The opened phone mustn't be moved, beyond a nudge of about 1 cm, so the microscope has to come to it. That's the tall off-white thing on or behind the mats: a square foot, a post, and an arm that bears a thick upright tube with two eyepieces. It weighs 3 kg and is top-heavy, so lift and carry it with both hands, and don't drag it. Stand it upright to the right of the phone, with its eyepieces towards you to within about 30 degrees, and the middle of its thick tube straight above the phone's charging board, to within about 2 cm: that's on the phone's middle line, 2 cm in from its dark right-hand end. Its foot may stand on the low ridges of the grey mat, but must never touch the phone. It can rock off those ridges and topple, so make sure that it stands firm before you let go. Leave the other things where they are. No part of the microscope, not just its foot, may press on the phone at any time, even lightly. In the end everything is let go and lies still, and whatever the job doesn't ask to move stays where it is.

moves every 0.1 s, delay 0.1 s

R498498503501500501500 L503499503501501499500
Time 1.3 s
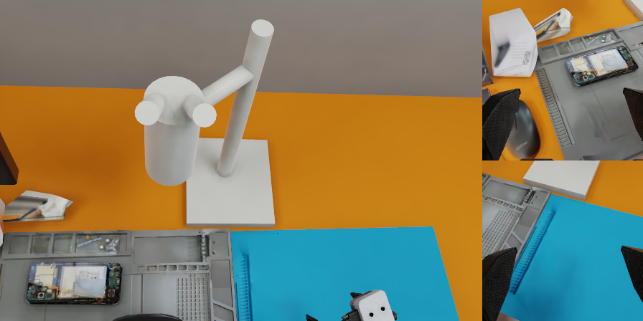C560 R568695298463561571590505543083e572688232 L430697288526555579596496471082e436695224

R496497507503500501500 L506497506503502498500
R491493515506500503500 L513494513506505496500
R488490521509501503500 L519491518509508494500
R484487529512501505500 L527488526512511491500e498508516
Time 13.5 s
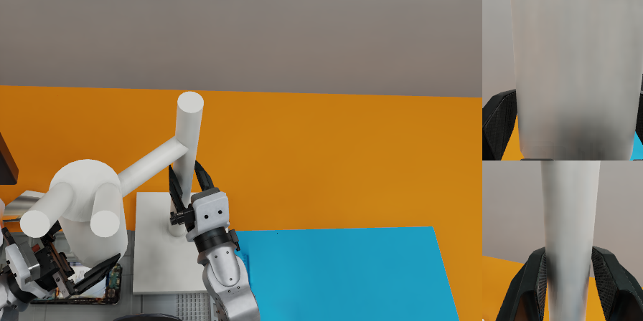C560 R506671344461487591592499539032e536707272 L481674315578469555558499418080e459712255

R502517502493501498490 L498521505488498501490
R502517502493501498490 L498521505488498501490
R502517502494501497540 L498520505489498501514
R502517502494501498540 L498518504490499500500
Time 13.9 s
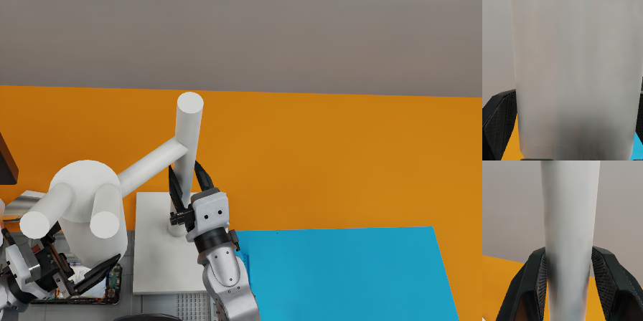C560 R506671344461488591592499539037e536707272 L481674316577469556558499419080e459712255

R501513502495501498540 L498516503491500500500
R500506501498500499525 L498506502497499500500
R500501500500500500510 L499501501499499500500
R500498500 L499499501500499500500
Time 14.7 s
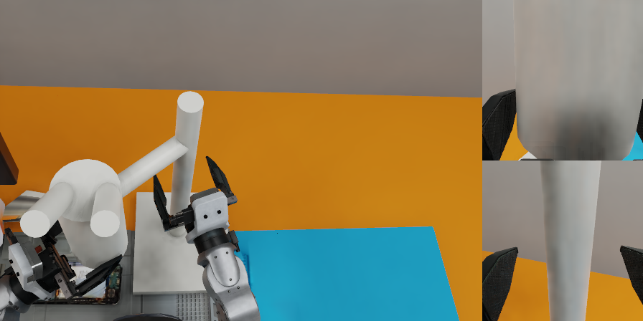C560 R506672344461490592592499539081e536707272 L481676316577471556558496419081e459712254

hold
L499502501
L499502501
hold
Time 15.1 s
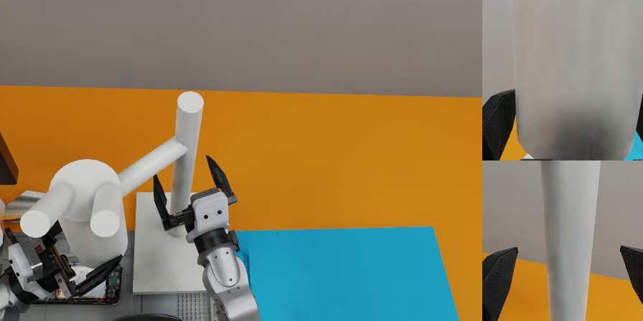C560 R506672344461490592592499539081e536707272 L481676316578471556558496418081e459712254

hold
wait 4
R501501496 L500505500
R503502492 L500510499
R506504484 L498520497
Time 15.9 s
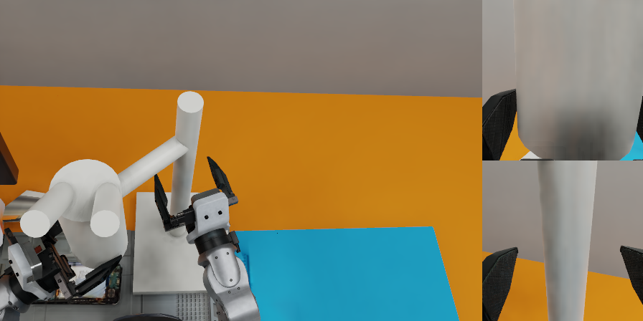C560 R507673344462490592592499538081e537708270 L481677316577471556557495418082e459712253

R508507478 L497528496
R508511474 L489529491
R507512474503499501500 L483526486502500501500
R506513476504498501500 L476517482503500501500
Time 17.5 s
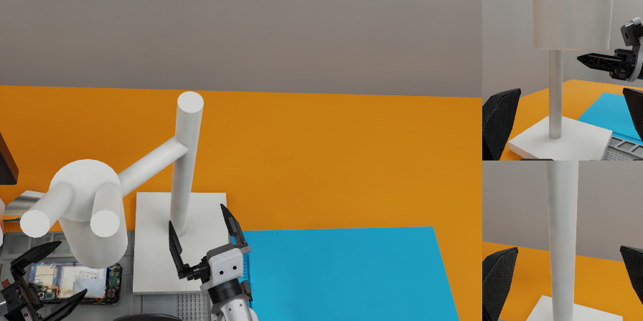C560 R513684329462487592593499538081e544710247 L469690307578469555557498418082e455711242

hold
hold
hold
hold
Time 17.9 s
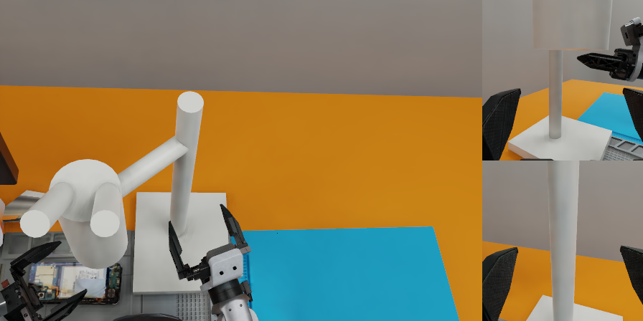C560 R513684329462487592592499538081e544710247 L469690307578469555557499418082e455711242

hold
hold
hold
hold
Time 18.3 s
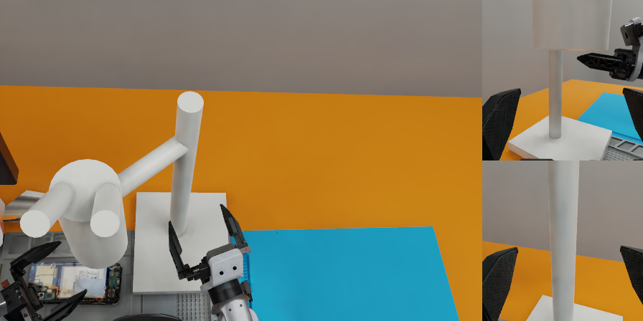C560 R513684329462487592592499538081e544710247 L469690307578469555557499418082e455711242

hold
hold
hold
hold
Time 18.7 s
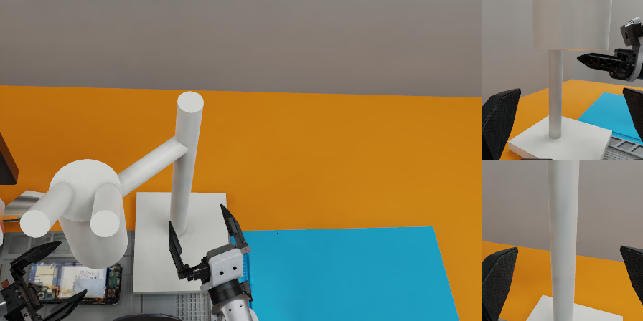C560 R513684329462487592592499538081e544710247 L469690307578469555557499418082e455711242

done
